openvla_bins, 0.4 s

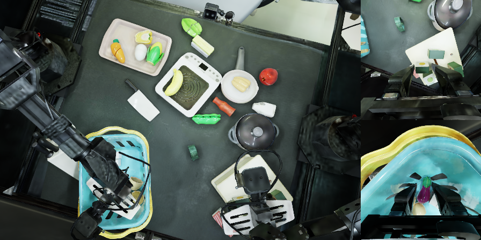R -199 241 690, -28 49 82, -79 -61 9, 40. L 157 205 587, -4 -7 100, 98 -21 3, 48. Camera 750, -1 -14 -99

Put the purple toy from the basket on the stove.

128 128 129 128 128 128 164 129 127 118 128 128 128 208
